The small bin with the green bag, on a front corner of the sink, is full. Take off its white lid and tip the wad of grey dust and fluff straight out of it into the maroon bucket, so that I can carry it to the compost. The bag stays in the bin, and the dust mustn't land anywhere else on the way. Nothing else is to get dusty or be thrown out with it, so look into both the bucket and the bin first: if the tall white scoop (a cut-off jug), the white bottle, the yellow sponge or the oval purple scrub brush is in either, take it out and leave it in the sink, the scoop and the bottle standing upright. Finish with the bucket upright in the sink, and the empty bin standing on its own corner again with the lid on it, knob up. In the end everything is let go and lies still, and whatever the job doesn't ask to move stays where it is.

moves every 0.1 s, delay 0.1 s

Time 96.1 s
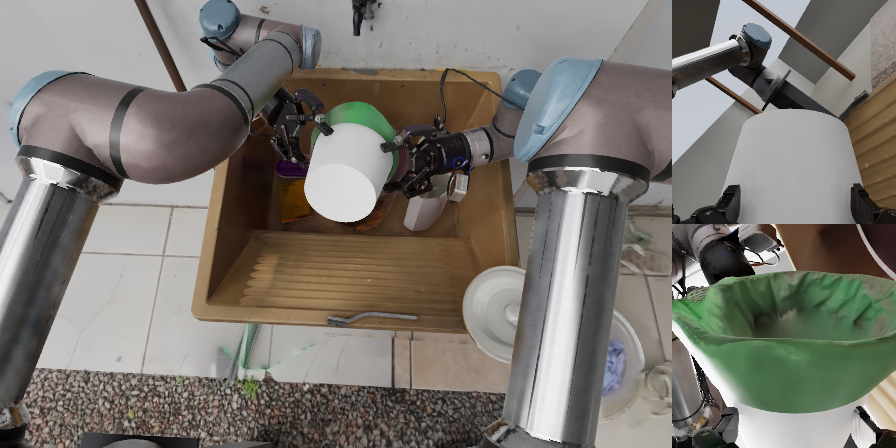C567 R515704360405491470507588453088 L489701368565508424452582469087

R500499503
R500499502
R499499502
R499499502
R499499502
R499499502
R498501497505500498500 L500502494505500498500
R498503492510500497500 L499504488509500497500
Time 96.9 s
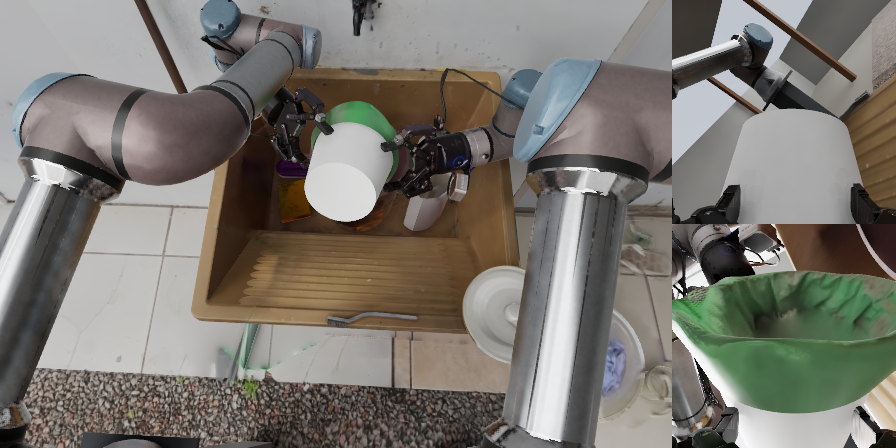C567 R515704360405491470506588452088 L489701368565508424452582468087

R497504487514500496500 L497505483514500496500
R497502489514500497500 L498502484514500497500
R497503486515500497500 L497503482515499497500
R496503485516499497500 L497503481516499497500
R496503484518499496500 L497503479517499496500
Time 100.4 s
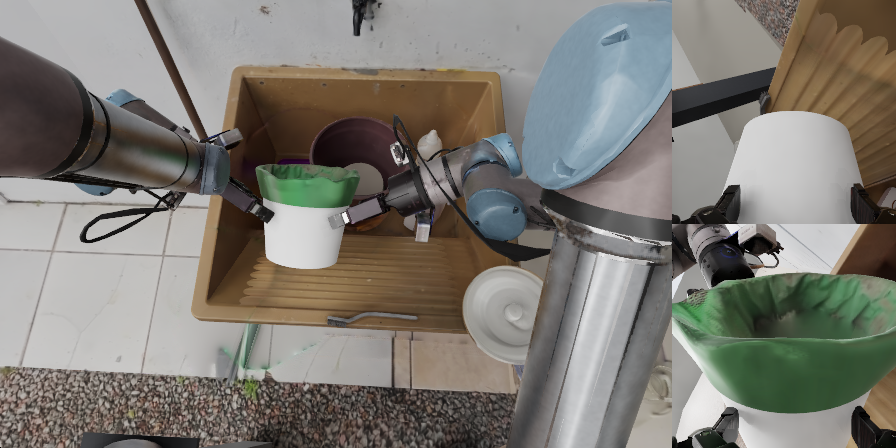C567 R493702332412544483531581550088 L466700334577552463474578557087

R483491489514499498500 L485493489514500497500
R482491488515499497500 L484492488515499497500
R481491487516499497500 L483492488516499496500
R483492489513500498500 L486493490513499497500
R483492489513500498500 L485493490513500497500
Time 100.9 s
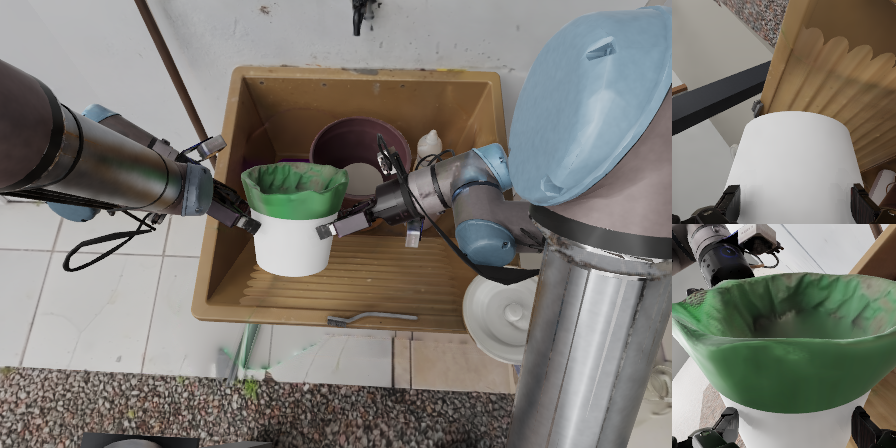C567 R488700328413549489533572561088 L461699330579554471476570567087

R483492489513500498500 L485493490513500497500
R482492488514499498500 L484492489515500497500
R481492487515499498500 L483492488516499497500
R484493489513499498500 L486493490513499497500
R484493488513499498500 L486493490513499497500
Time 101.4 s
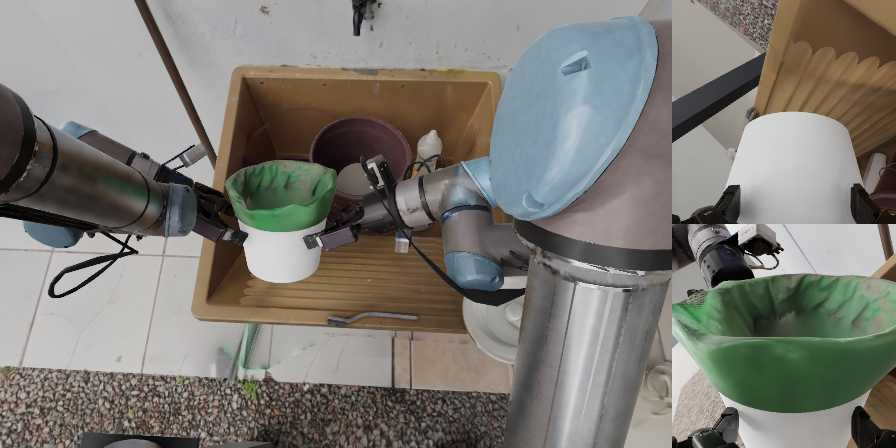C567 R484698325415552496534562571088 L456698327580556480477561576087

R483494488514499498500 L485493489514500497500
R482493487515499498500 L484493489515500497500
R481493486515499498500 L483492488516500497500
R484494489512500499500 L486493490513500498500
R484494488513500499500 L486493490513500498500
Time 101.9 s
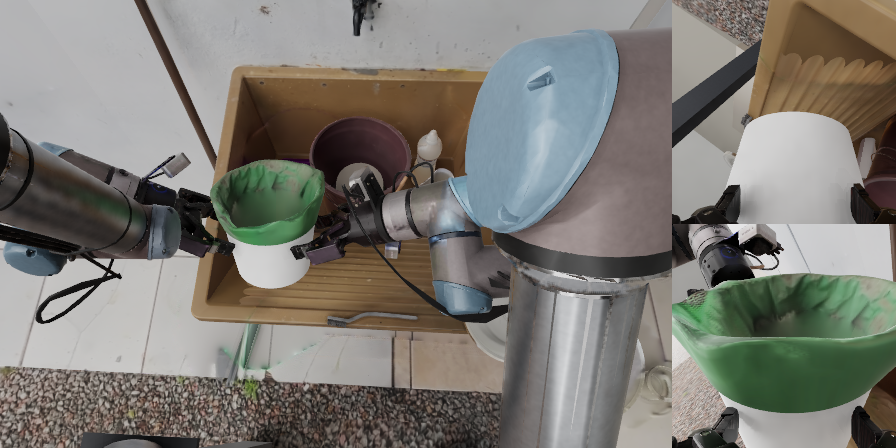C567 R479696322416554503535550579088 L452696323582556488478550584087

R483494488513500499500 L485493490513500498500
R482494487515500498500 L484492489515500498500
R481493487516500498500 L483492488516500498500
R485494489513500499500 L486493491513500498500
R484494489513500499500 L486493491513500498500
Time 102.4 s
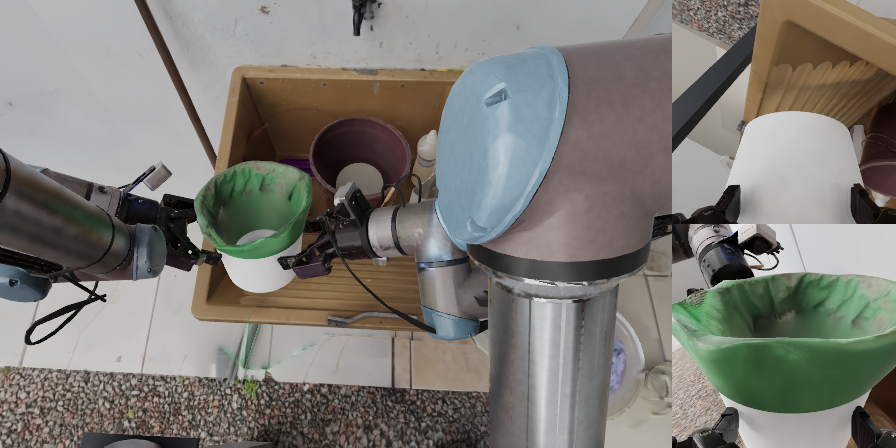C567 R474695319417555510536539585088 L447695320583556495479539590087

R484494489513500499500 L485493490513500498500
R482494488514500499500 L484493489515500498500
R481493487516500498500 L482493488516500498500
R485495490513500499500 L486494491513500498500
R484495489513500499500 L486494490513501498500
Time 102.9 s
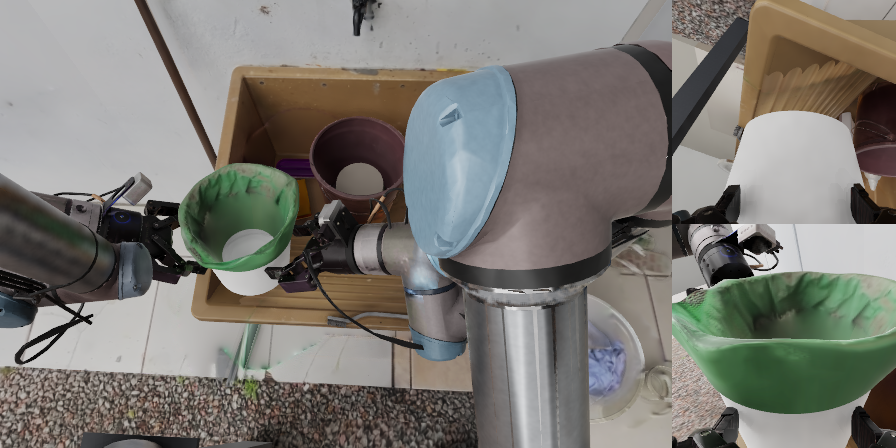C567 R469693315418554519537524590088 L442693317584554504479524595087

R484495489513500499500 L485495490513501498500
R482495488514500499500 L484495489514501498500
R481494487516500499500 L482495488516501498500
R485495489513500499500 L486496491512501499500
R484498489510500499500 L486499490510501499500
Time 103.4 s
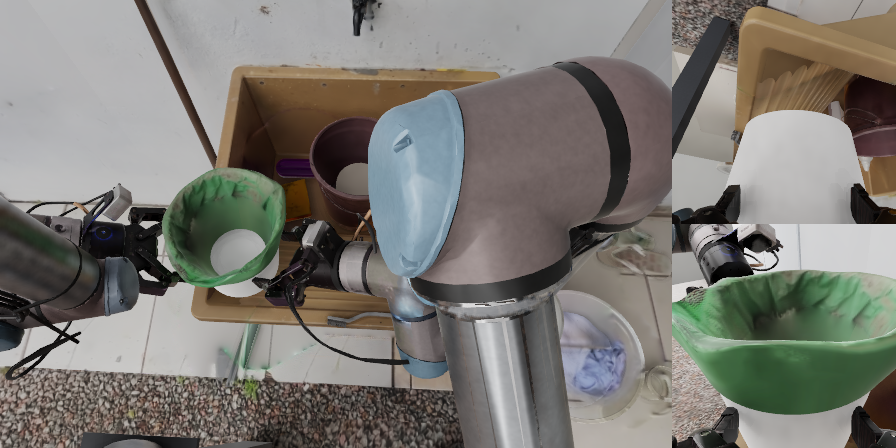C567 R464692312419552527537511592088 L437692314585552511481511598087

R484502489507500500500 L486503490507500499500
R483505488505500500500 L484506489505500499500
R482507487504500500500 L483507488504500499500
R481508487504500500500 L483508487504500500500
R481508486504500500500 L482509487504500500500
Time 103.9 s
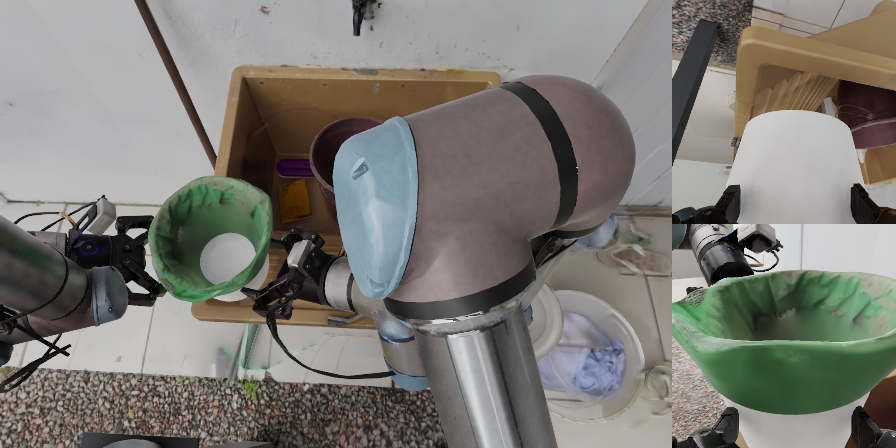C567 R459693309419550531538504592088 L432693311585550515481503598087

R481508487504500500500 L483509488503500500500
R482509487503500500500 L483511488
R482510487 L484512488
R482511488 L484513488
R482512488 L484513488
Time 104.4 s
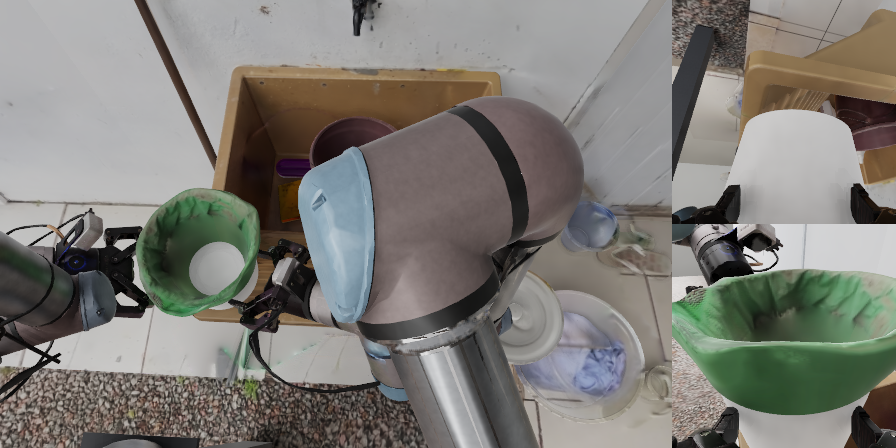C567 R455696305420549533538501592088 L428695308585550516481500598087

R483512488 L484513488
R484511489 L485513489
R485510489 L487512489
R486509490 L488511490
R489507492 L491509493
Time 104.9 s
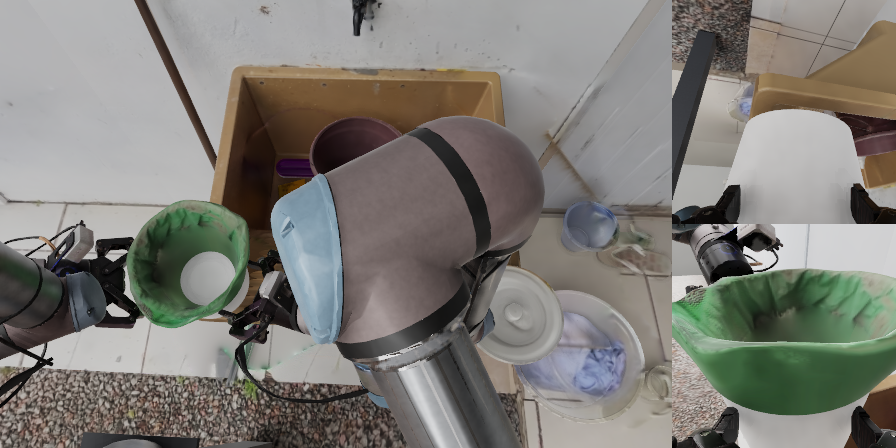C567 R450700302420549533538500592088 L423700304585550517481500598087

R490506493 L491508493
R491505494 L492507494
R491505494 L492507494
R491505494 L493507494
R491505494 L493506494
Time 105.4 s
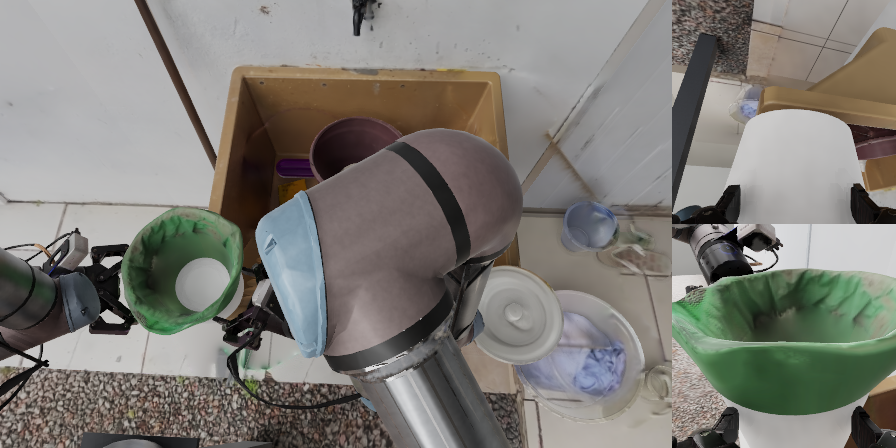C567 R447703300420549533538500592088 L420702302585550517481500598087

R492504495 L494506495
R493504495 L494505495
R494503496 L495505496
R495503497 L497505497
R496503498 L498505498
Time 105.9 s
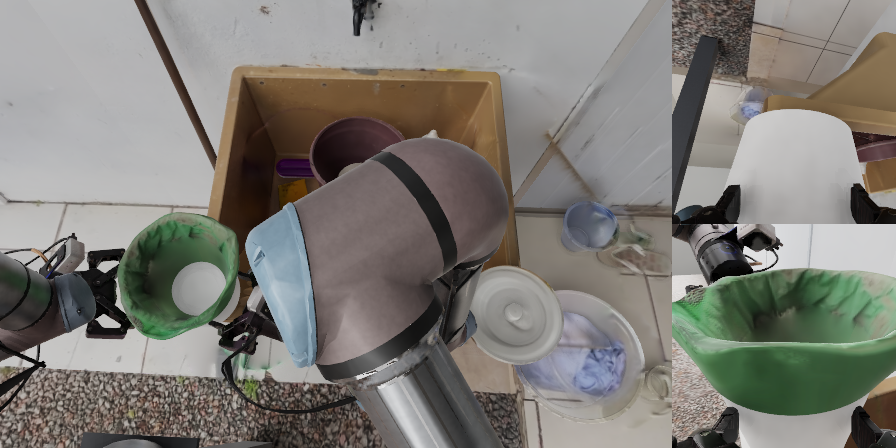C567 R445705298420549533538500592088 L418704301585550517481500598087

R497503499 L499505499
R498503499 L500505499
R498503499 L500505499
R499502499 L500505499
R499502499 L500504499
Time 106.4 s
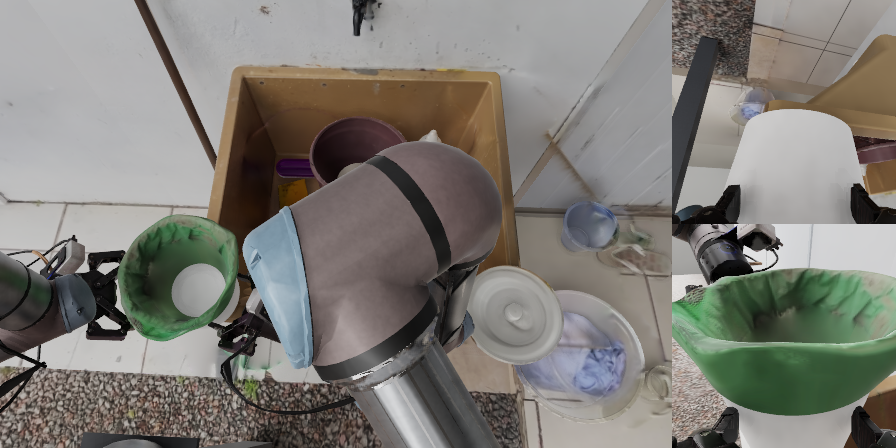C567 R445706298420549533538500592088 L418705300585550517481500598087

R499502499 L500504499
R498502500 L500504500
R498501500 L500503500
R498501500 L500504500
R499502499 L500504499
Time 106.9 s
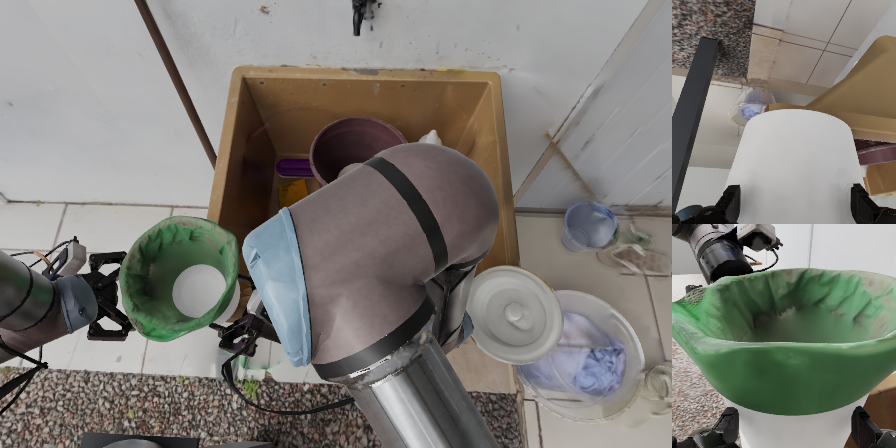C567 R445707298420549533538500592088 L418706300585550517481500598087

R499502499 L500504499
R499503499 L500504499
R499503499 L500504499
R499502499 L500503500
L500502500
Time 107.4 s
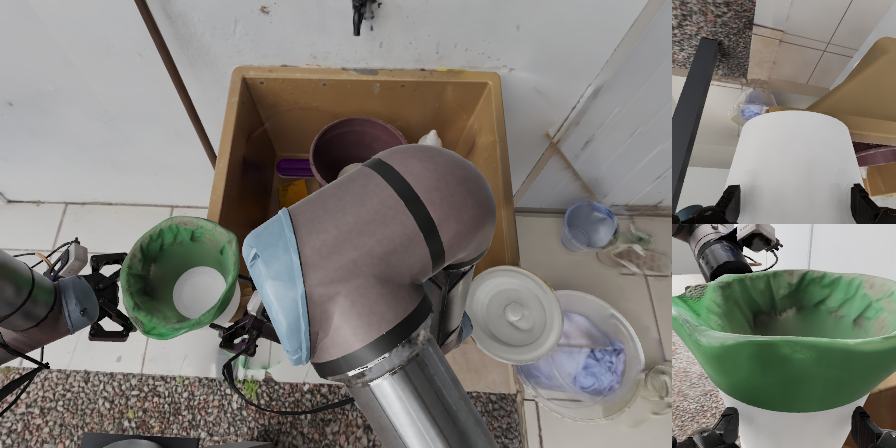C567 R444708298420549533538500592088 L417707300585550517481500598087

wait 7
R500499499
R500499498 L499499500
R503497497 L496497499
R505496496 L493495498
R510490495 L486488498
R515485495 L480481498
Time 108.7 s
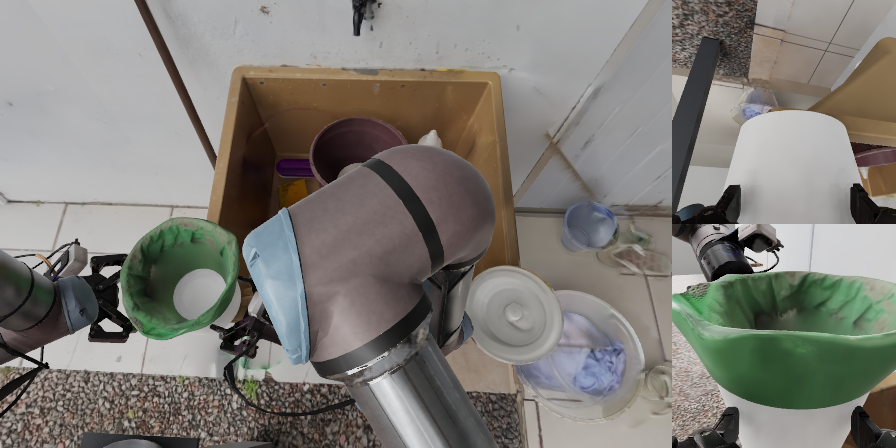C567 R445708297419549533538500592088 L417707300585550516481501598087

R522475493 L471469497
R528467490 L465459495
R526469491 L467460496
R522473492 L471464496
R517478494 L477470497
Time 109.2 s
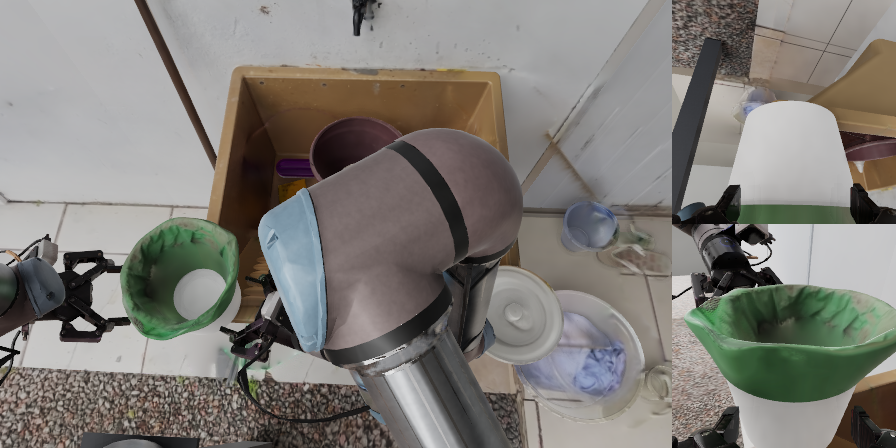C567 R451702295419549533538500592088 L409699298585550516481501598087

R513482495 L480474497
R511484496 L482477498
R510486497 L484479498
R509487497 L485481498
R507490498 L489486499
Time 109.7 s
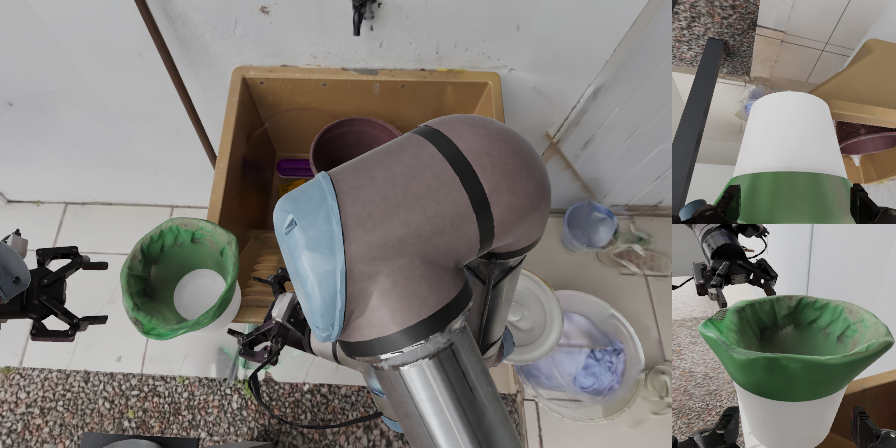C567 R455697293419549533538500592088 L404691297585550516481501598087

R506491499 L490487499
R504493499 L490488499
R504494499 L490488499
R503494500 L490488499
R503494500 L491489500
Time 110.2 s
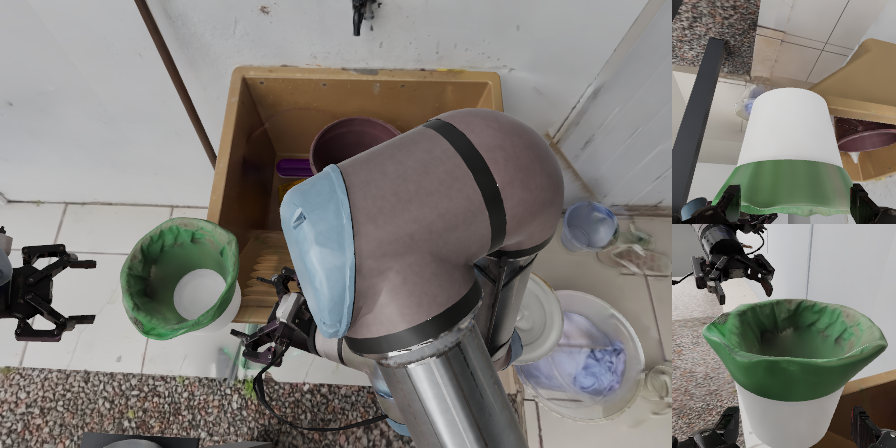C567 R457695293419549533538500592088 L401688297585549516481501598087

R503495500 L492490500
R503495500 L492491500
R502496500 L493491500
R502496500 L493492500
R502496500 L494492500
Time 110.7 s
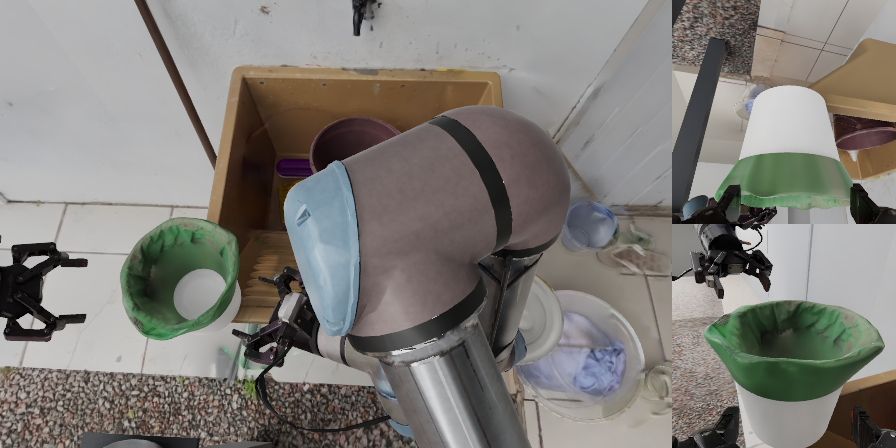C567 R458694292419549533538500592088 L399685297585549516481501598087

R502496500 L494493500
R502496500 L495494500
R501496500 L496495500
R501497500 L496496500
R500497500 L496496500
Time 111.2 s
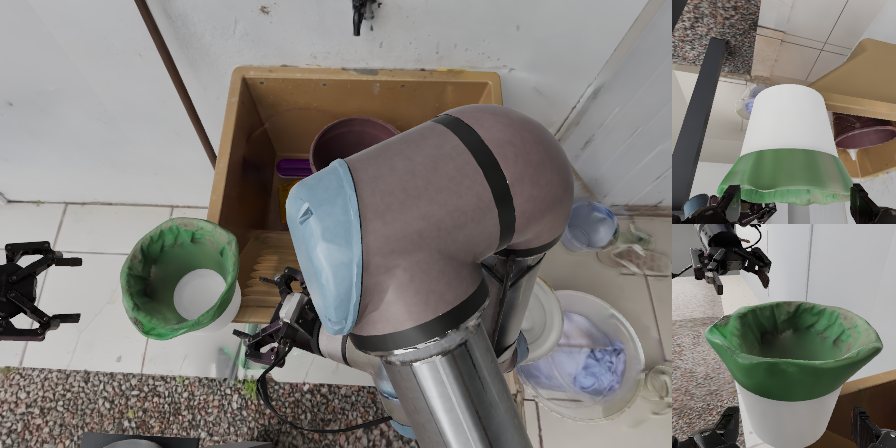C567 R458693292419549533538500592088 L398683296585549516481501598087

R500498500 L496496500
R500498500 L496495500
L496495500
L496495500
L496495500
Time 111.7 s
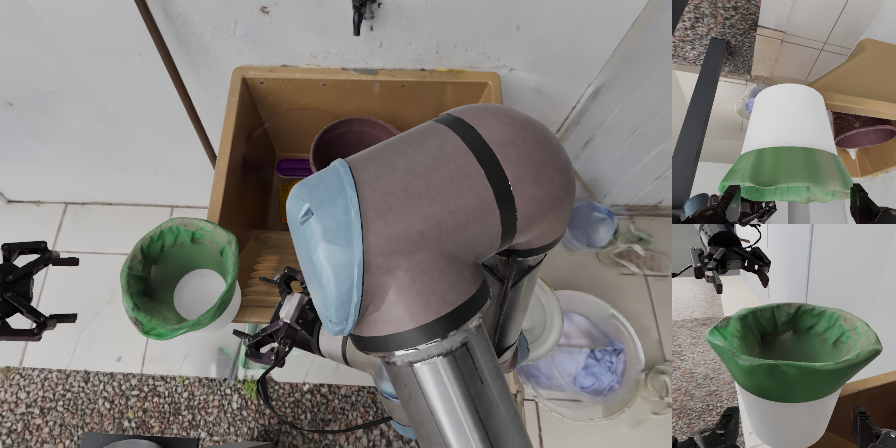C567 R458693292419549533538500593088 L397682296585549516481501598087

L496495500
L496495500
L496496500
L496496500
L496497500
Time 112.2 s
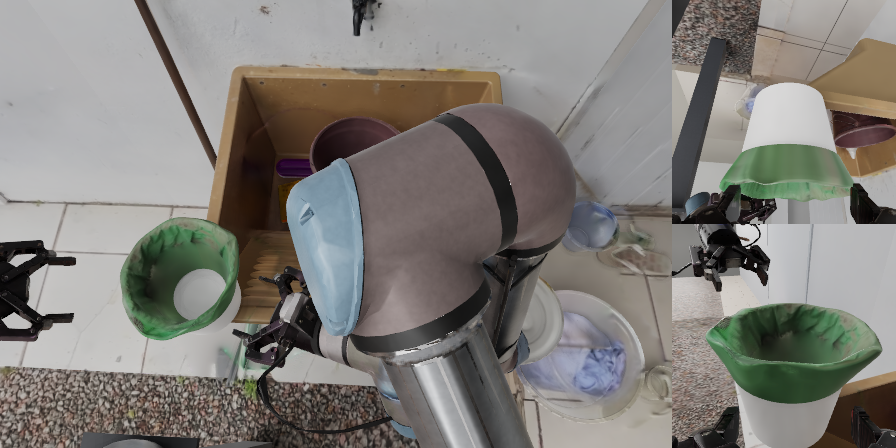C567 R458693292419549533538500593088 L396681296585549516481501598087

L497497501
L498498501
L498498501
L498498501
L498499500
L499499500
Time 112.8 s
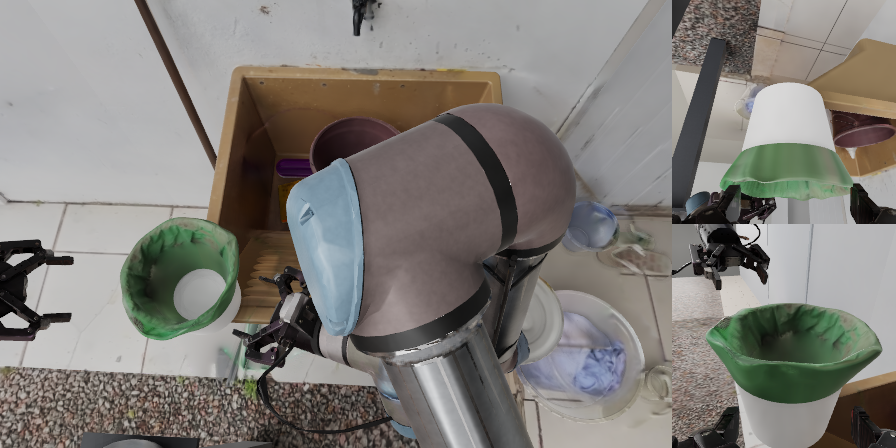C567 R458693292419549533538500593088 L395681296585550516481501598087

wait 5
R505502506500501499500
R518507520499505496500
R540515541497511491500
R569524562494518484500
R600532577491525478500
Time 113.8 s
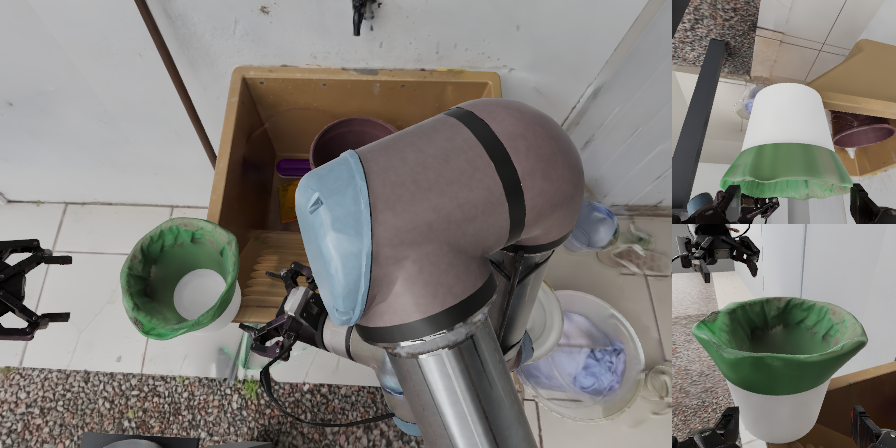C567 R462695297422552536542500591088 L395680296585550516481500598087

R587527563492521481500
R611533563489524477500
R635538554485526474500
R613531540487521479500
R636535529482524476500
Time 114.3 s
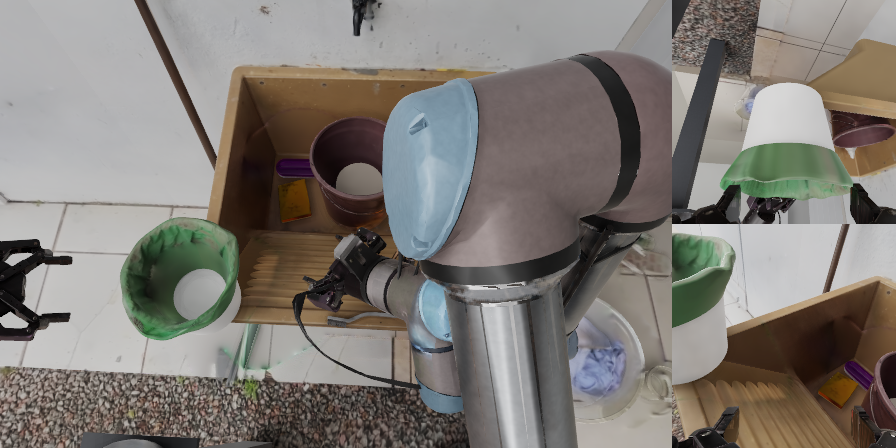C567 R492705317447571545562497578088 L395680296585550516481500598087

R602525515486517482500
R624529502481519479500
R640531484476521478500
R615524482480517482500
R623524465475517482500
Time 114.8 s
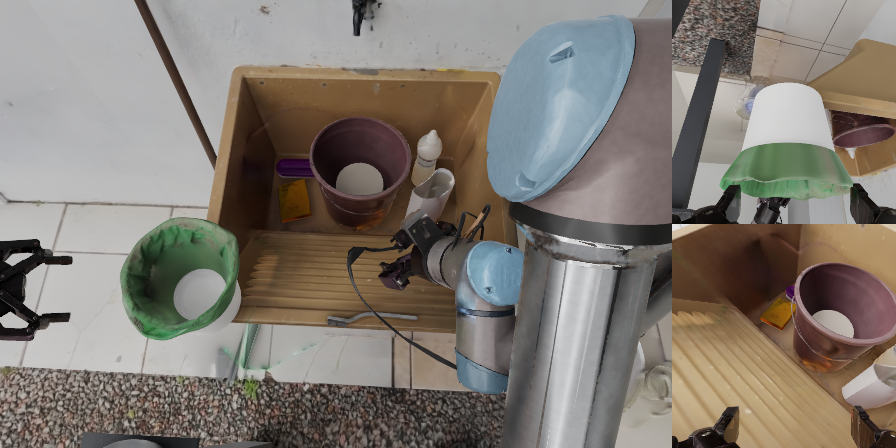C567 R530714322474588539577494564088 L395680296585550516481500598087

R619520449473516483500
R592514455478512488500
R589511444476512489500
R577508440477511491500
R567505440478510493500
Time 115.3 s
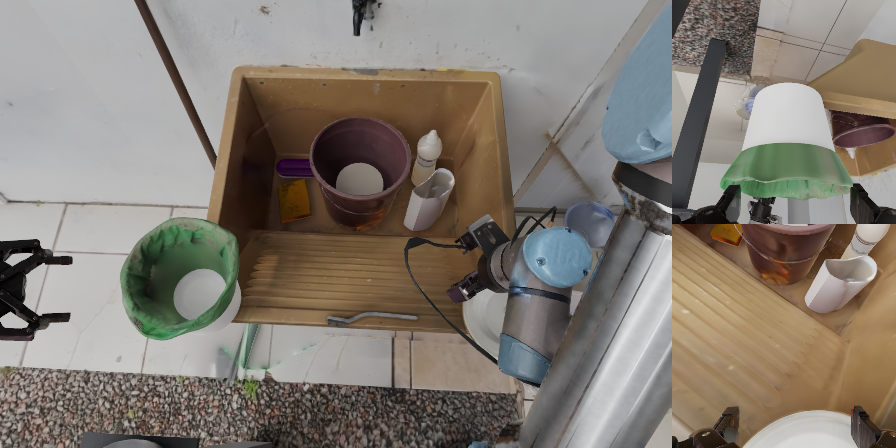C567 R563721310494598518585496552088 L395681296585550516481500598087

R552503450482507495500
R534501465488505497500
R519500479493503499500
R510500489496501499500
R505499495
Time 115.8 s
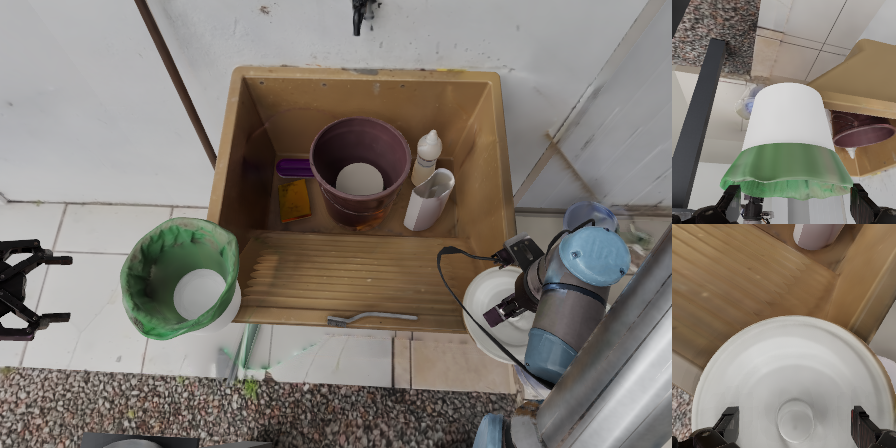C567 R577722296500600501589500546088 L395681296585550516481500598087

R502499498
hold
hold
hold
hold
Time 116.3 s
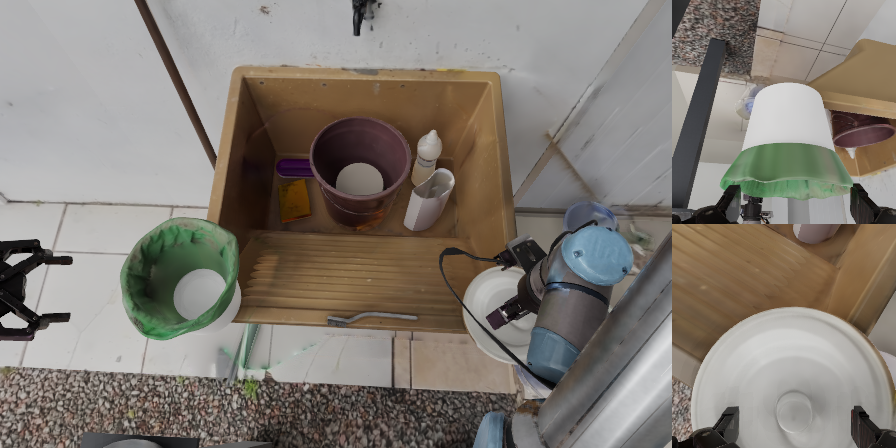C567 R578722295500600500589500546088 L395681296585550516481500598087

hold
hold
R500501500500500500460
R500501500500500500460
R500503499500500500460
R500504499
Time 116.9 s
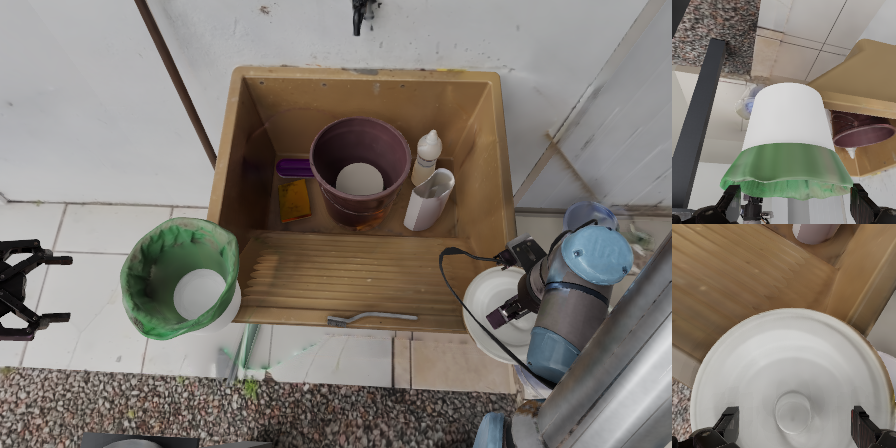C567 R578721295500600500589500546088 L395681296585550516481500598087

R500505499500500501470
R500505499500500501486
R500505499
R500504499
R500503499500500500460
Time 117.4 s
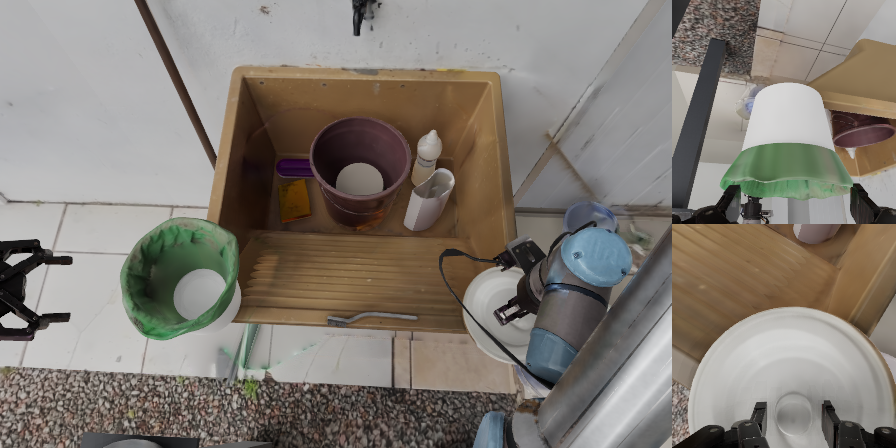C567 R578723295500600500589500547047 L395681296585550516481500598087

R500502499500501500460
R500501499500501500460
hold
R500500499500500500465
R500500499500500500471
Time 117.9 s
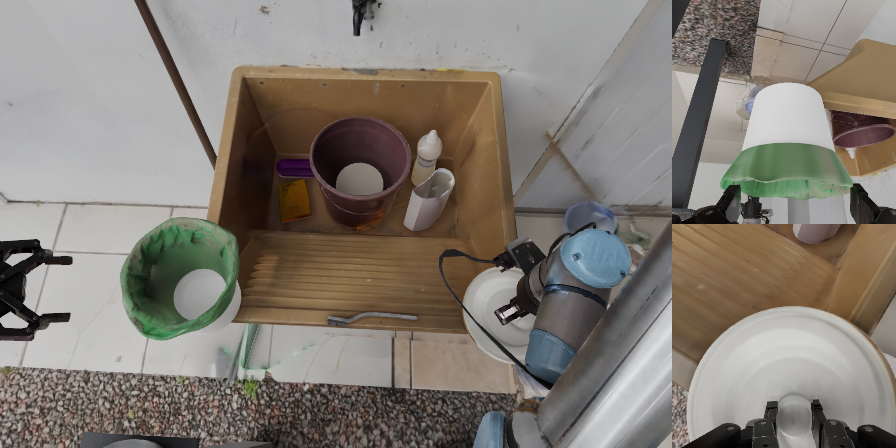C567 R578723295500600500589500546029 L395681296585550516481500598087

R500500499500500500471
R500500499500500500471
hold
hold
hold
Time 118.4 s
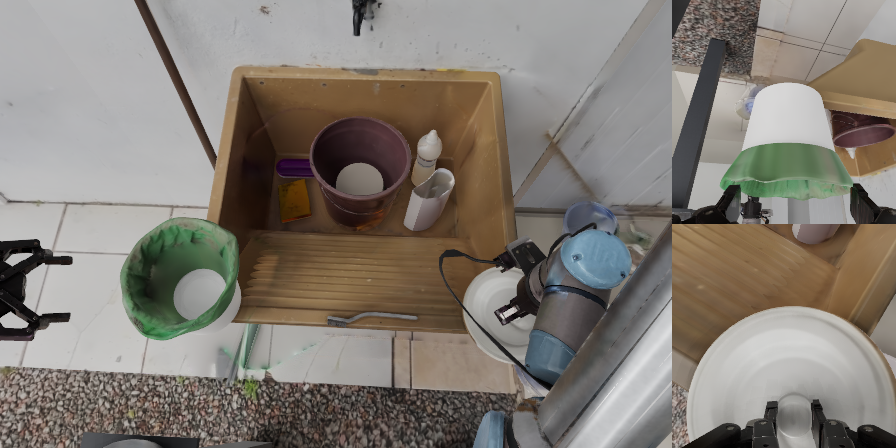C567 R578723295500600501589500546029 L395681296585550516481500598087

hold
R499494499
R499488499
R494476500
R489465501
R476454501
R465447502
R452444502
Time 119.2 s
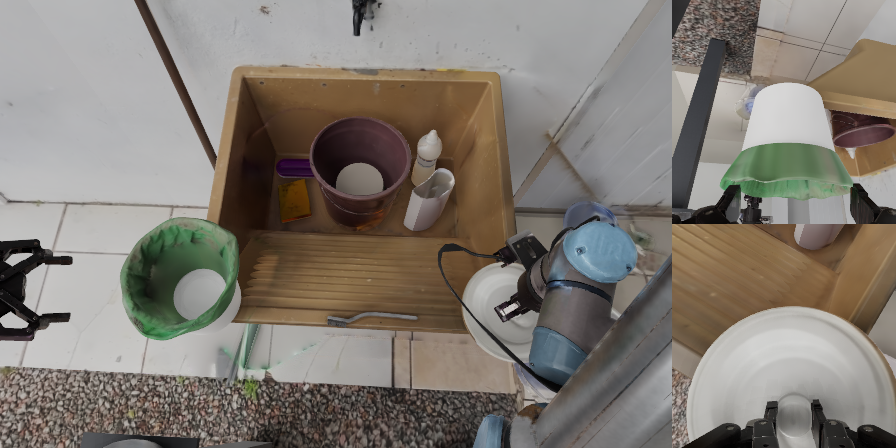C567 R576717295500600500589500546029 L395681296585550516481500598087

R442443502
R435444503
R432444503
R430445503
R429445503
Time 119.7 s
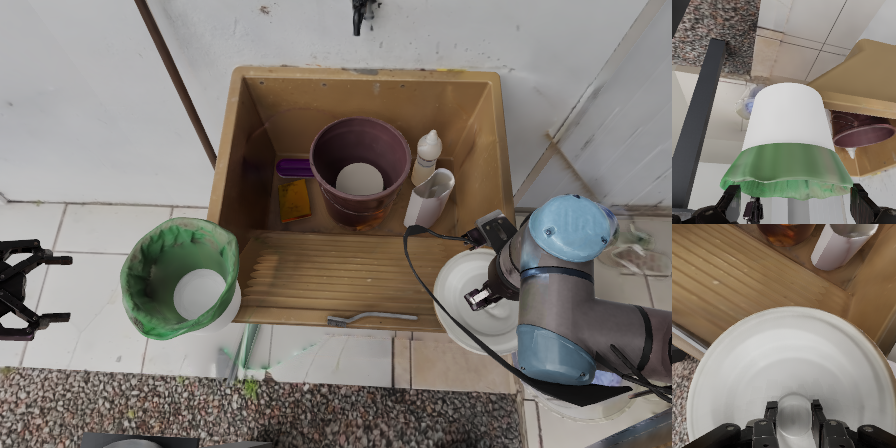C567 R560701296500600500589500546029 L395681296585550516481500598087

R433448502
R438451502
R450460501
R460468501
R474479500
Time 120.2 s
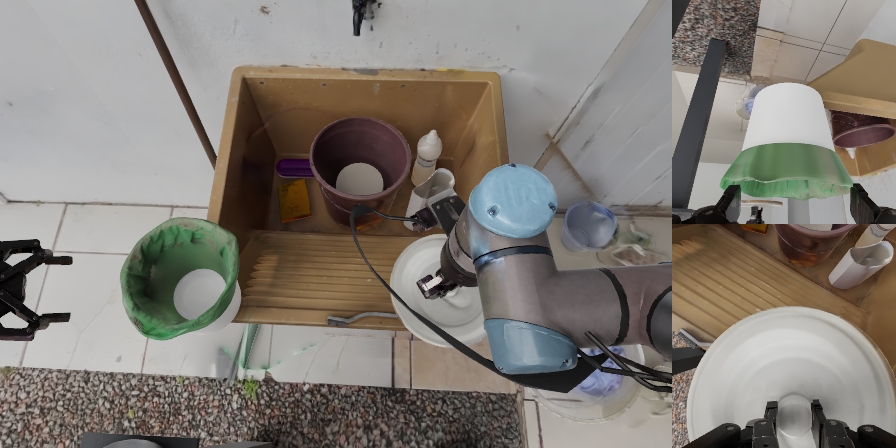C567 R539685297500600500589500546029 L395681296585550516481500598087

R484487500
R492492500
R496496500
R498497500
R499498500
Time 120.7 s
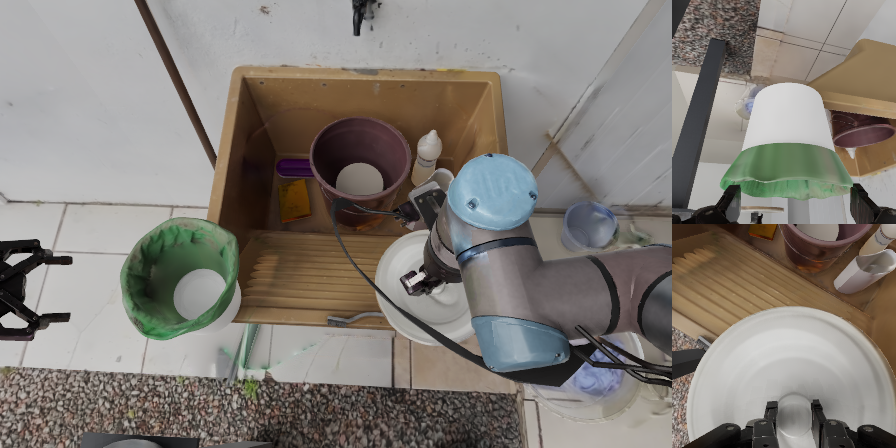C567 R534681297500600500589500546029 L395681296585550516481500598087

hold
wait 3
R497500503
R487497511
R470494522
R448490533
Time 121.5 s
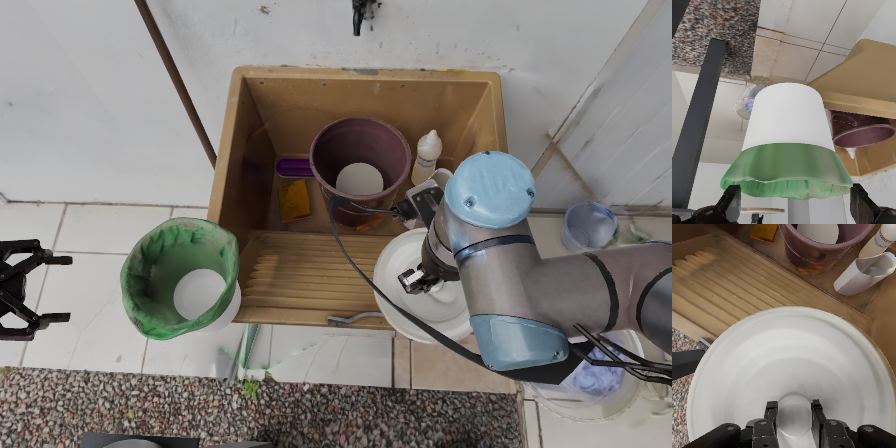C567 R534680298500600501589500546029 L395681296585550516481500598087

R423487542
R398486546
R373487543
R395491531
R380493523
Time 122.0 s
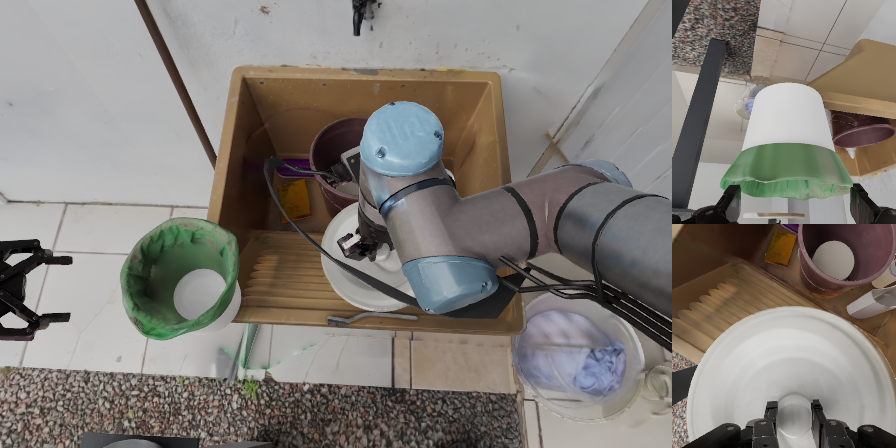C567 R509676311500600501589500546029 L395681296585550516481500598087

R368496511
R393498505
R379500495
R372502483
R398503483
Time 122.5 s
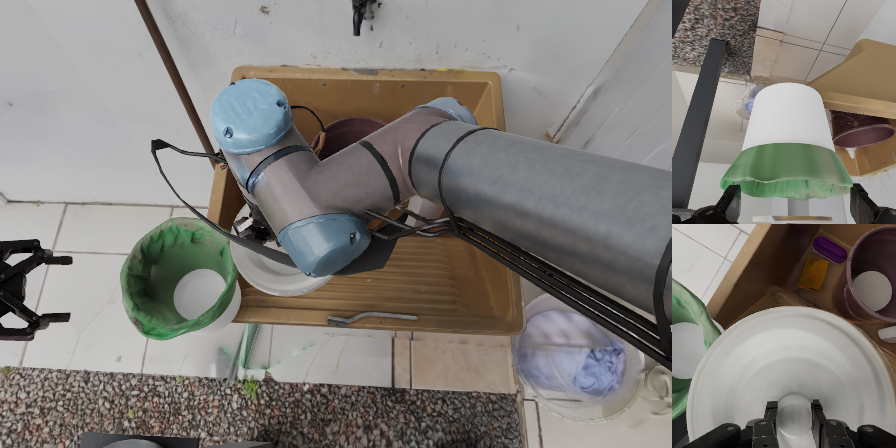C567 R474674315500600501589500546029 L395681296585550516481500598087

R393505474
R399506469
R406507466
R424507469
R448506477
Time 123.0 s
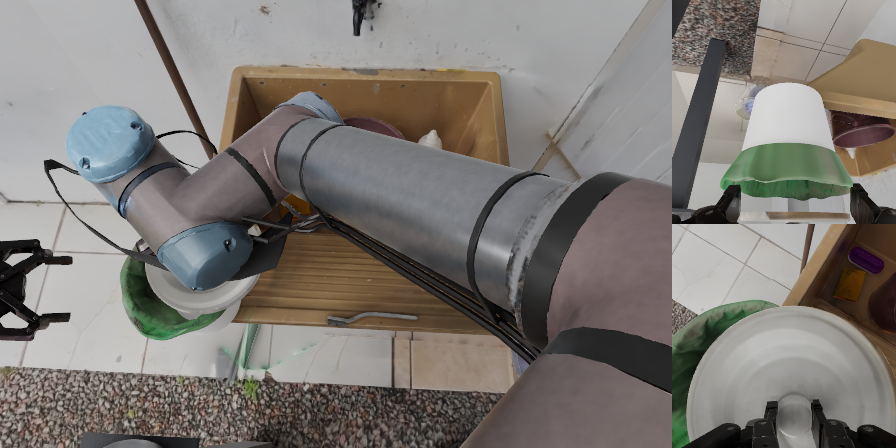C567 R442675307500600501589500546029 L395681296585550516481500598087

R470504485
R484503492
R493502496
R497502498
R499502499
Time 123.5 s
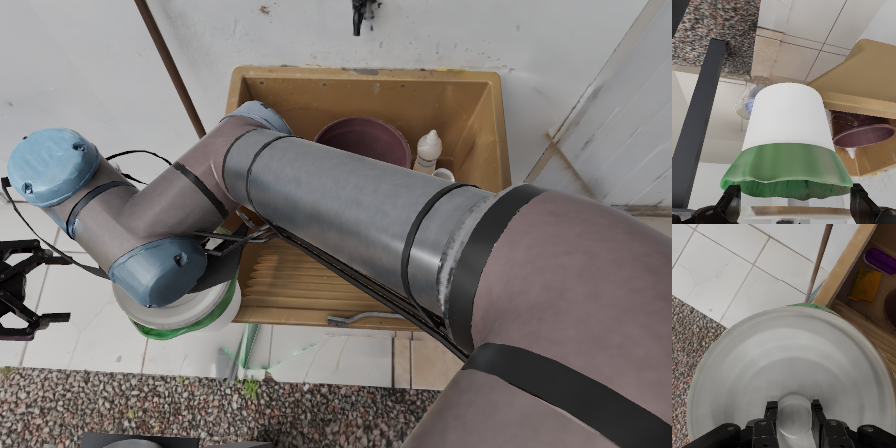C567 R432676303500600501589500546029 L395681296585550516481500598087

R500502499
hold
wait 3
R500503500
R500506501
R501510501
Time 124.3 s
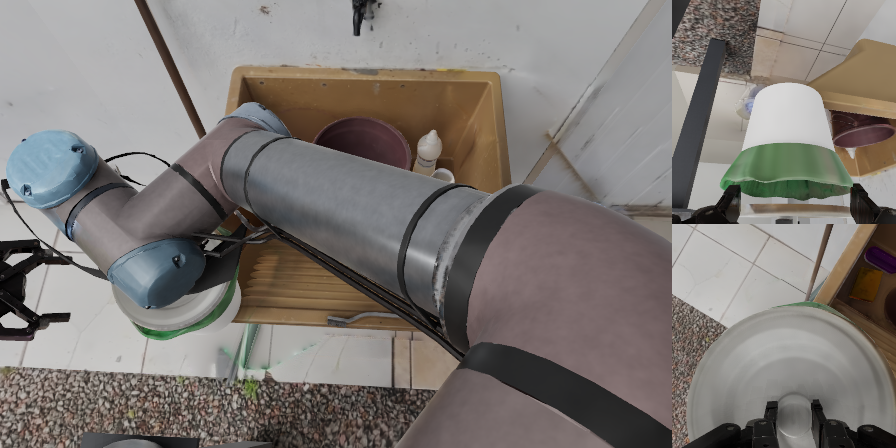C567 R432677303500600500589500546029 L395681296585550516481500598087

R501513501
R501514501
R501514501
R501510501500500500522
R501507501500500500521
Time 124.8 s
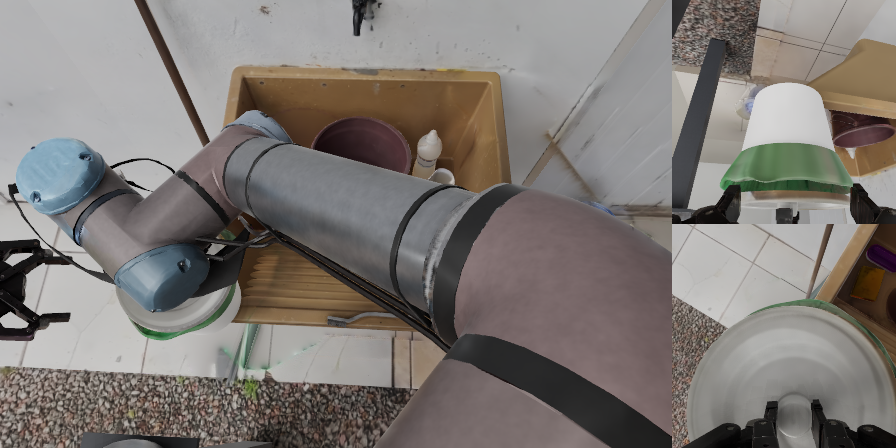C567 R432680303500600500589500546029 L395681296585550516481500598087

R501504501500500500522
R501502501500500500521
R500501501500500500520
hold
hold
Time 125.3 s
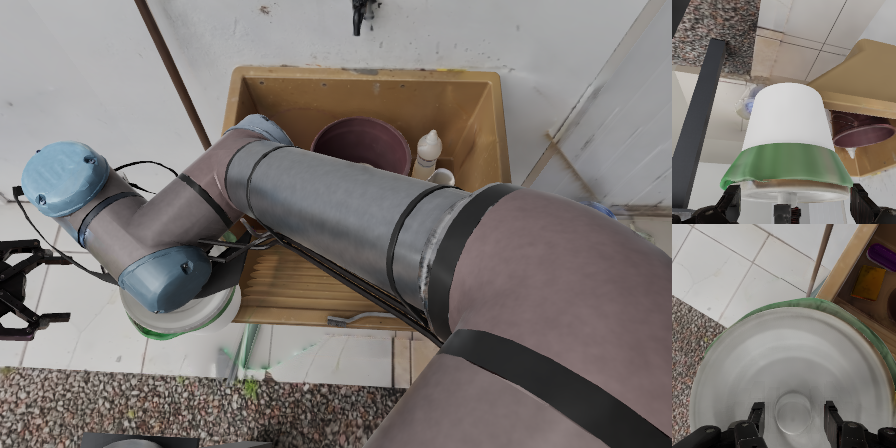C567 R432682303500600500589500546050 L395681296585550516481500598087

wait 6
R501494499
R501489499
R500474499
R500460500
R500444500500500500537
R500433500500500500537
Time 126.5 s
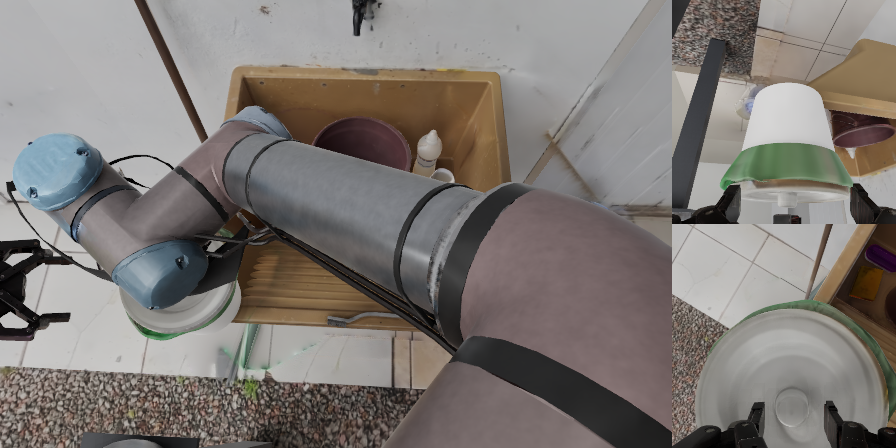C567 R432677303500600500589500546050 L395681296585550516481500598087

R500424500500500500537
R500419500500500500537
R500422500500500501525
R500427500500500501510
R500441500
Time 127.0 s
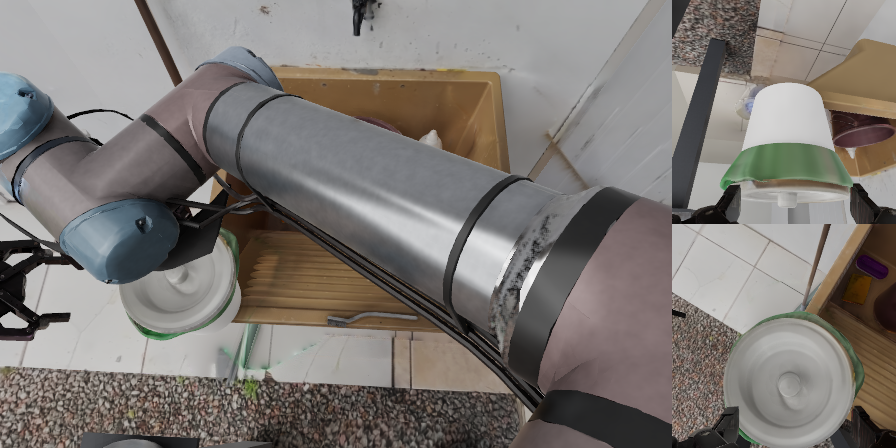C567 R432656303500600500589500546088 L395681296585550516481500598087

R500453499
R500468499
R500480499
R500488500
R500493500
